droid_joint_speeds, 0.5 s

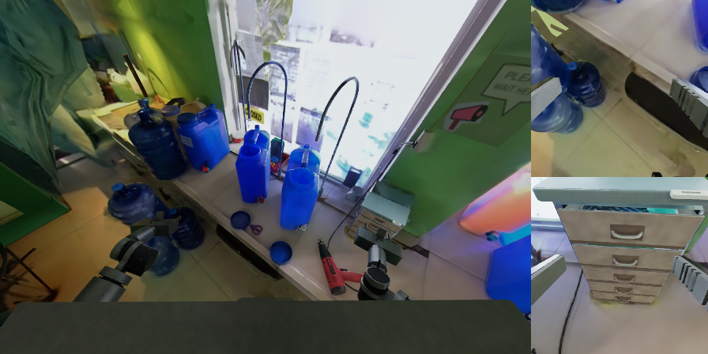R joints 94 -89 53 67 -66 -64 -80, 439 -477 268, 74 -50 -45, -56 -83 1, 78. L joints -80 -90 106 -98 22 43 -25, 511 437 257, 75 2 -66, 1 -100 -2, 78. Torso joints 115. Base. Camera 79 1 992, 68 0 -73, -1 -100 0

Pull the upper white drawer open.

[0.05, -0.02, 0.02, -0.05, -0.04, -0.04, 0.06, 0.03, 0.00, 0.00, 0.00, 0.00, 0.00, 0.00, 0.00, 0.01, 0.000, 0.000, 0.000, 0.000]
